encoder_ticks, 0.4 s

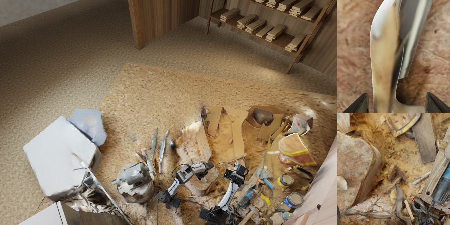R joints -13 77 97 -83 -5 -10, 275 -240 329, 47 -1 -88, -2 -100 0, 98. L joints -36 114 75 -50 -3 -95, 297 -7 34, 4 3 -100, 86 -52 2, 49. Camera -429 22 1846, 57 23 -79, 37 -93 0
1905,2919,3154,1102,1988,1929,98,1643,3344,2898,1482,2015,973,49

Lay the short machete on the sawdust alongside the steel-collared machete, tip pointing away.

1905,2919,3154,1102,1988,1929,98,1643,3365,2889,1487,2015,973,50
